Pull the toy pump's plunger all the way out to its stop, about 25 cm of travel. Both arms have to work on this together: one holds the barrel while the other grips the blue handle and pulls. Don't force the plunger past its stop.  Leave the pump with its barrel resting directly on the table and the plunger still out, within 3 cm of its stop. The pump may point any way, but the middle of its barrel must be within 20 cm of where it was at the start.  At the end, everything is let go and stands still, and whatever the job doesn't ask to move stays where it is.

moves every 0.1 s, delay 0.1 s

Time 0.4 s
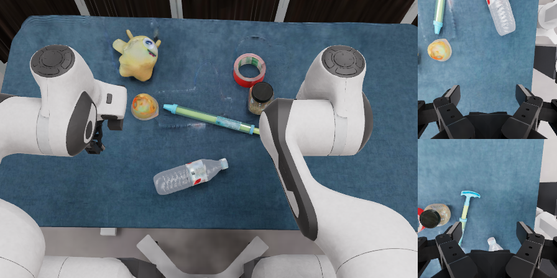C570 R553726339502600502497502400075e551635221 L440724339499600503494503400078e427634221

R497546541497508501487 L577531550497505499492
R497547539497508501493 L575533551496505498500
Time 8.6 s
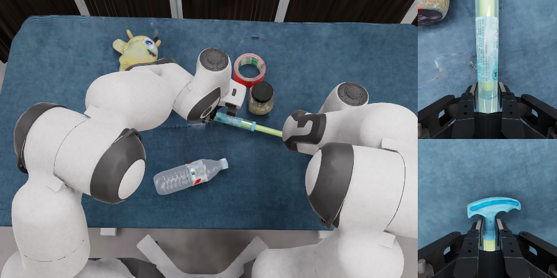C570 R586786349502600499471500404018e560635281 L501786374500600501471501404027e446650300

R560495480 L498498498
R557495482 L498498500
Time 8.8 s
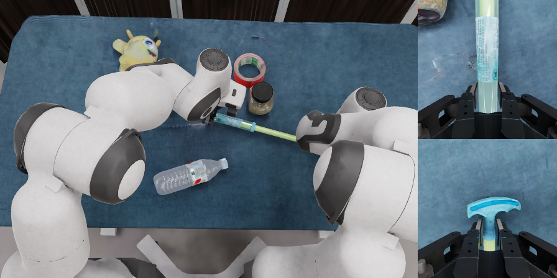C570 R595786346502600499471500404018e563635280 L501786373500600501471501404027e446650300

R547496487 L499500501
R539498491 L500501502
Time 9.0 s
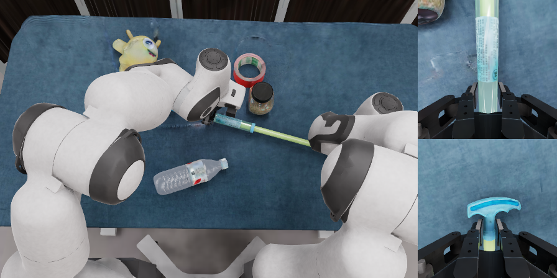C570 R603785343502600499471500404018e565635279 L500785373500600500471500404027e446649300

R528503494 L501505502
R521507497 L502508502
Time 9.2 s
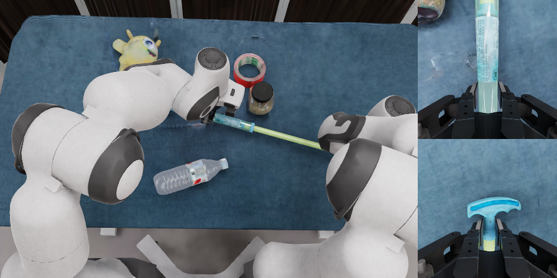C570 R607785341502600500471500404018e566635278 L500785373500600500470500404027e446649300

R515512499 L502512502
R513515500 L502515502
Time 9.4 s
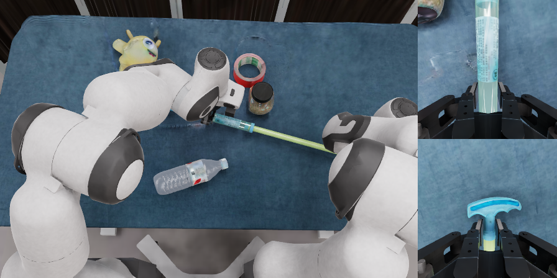C570 R609785340502600500471500404018e566636279 L500786373500600500470500404027e446649300

R511517502 L503517503
R511518503 L504519504
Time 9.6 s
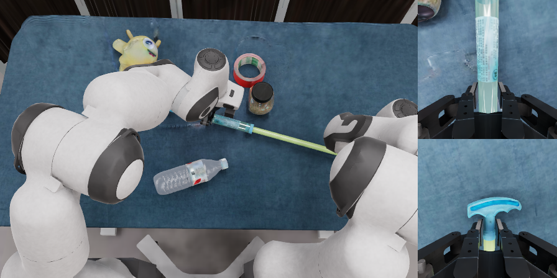C570 R609786339501600499471499404018e567636280 L499787372500600499471499404027e446650300

R510516504 L505518506
R509514505 L506516507
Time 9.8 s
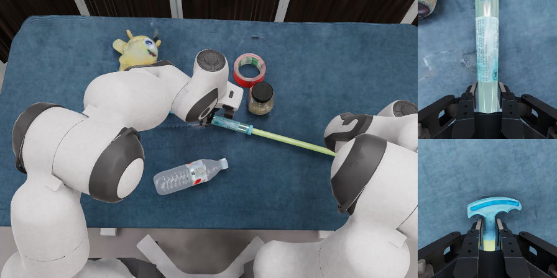C570 R610788339501600498471499404018e568637281 L499788372500600498471498404027e446650301

R509511506 L507513508
R508509506 L507510508
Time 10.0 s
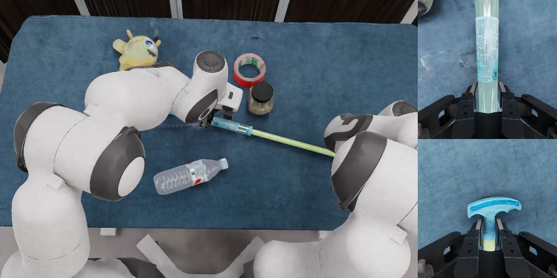C570 R610789339501600498471498404018e568637282 L499789372500600498471498404027e446651301

R508507506 L507509508
R508507506 L507508508
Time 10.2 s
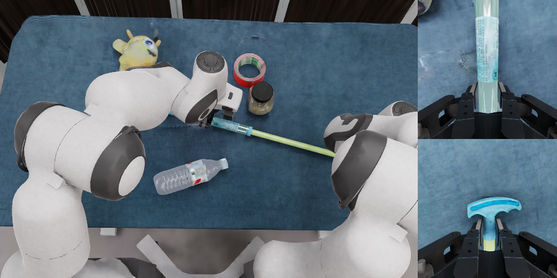C570 R610789339501600498472498404018e568637282 L498789372500600498471498404027e446651301

R508507506 L507508508
R506507505 L506508507
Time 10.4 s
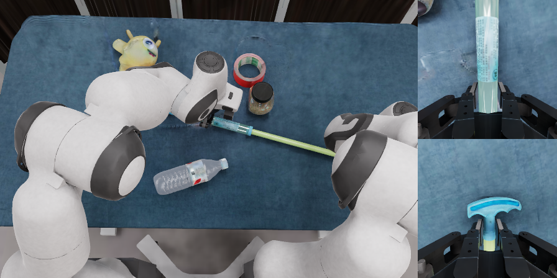C570 R611789339501600499472500404018e569638283 L499789372501600499471499404027e446651302

R504505504 L504507506
R502503503 L503505505
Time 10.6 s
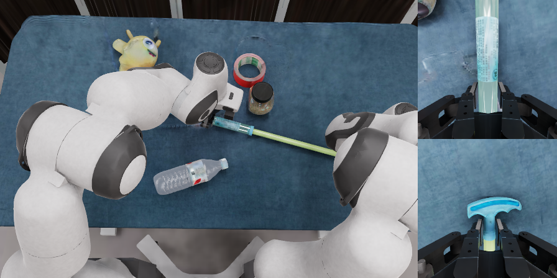C570 R612790340500600500472500404018e570638284 L500791373501600499471500404027e447652302

L501502504
R499498501 L499500503
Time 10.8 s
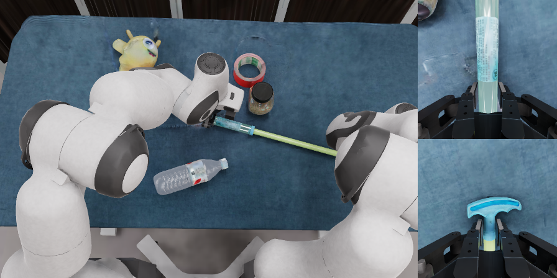C570 R612791341500600500471500404018e570639285 L501791373501600500471500404027e447652303

R498497499
R498497498
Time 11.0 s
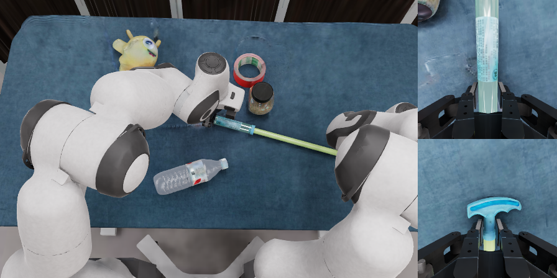C570 R612791341500600500471500404018e570639285 L501791374501600500471500404027e447653303

R498497498 L498500499
R499497498
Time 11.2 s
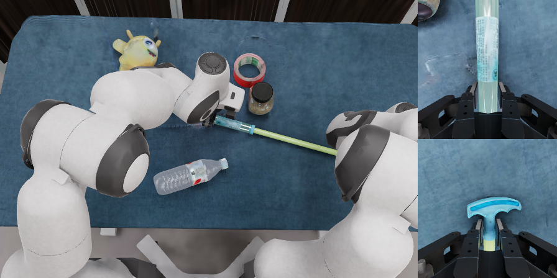C570 R612791341500600500471500404018e570639285 L501791374501600500471501404027e447653303

R499497498
R499497498
